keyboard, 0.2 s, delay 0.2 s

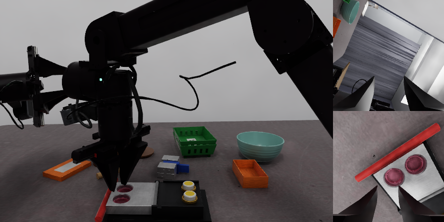R -84 239 466, -1 100 2, 58 -1 81, 27. L -194 81 605, 96 -7 26, -18 -88 43, 38. Camera 307, 0 23 97, 100 0 0

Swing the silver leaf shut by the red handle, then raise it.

R> a5 s7 i2 e8 j1
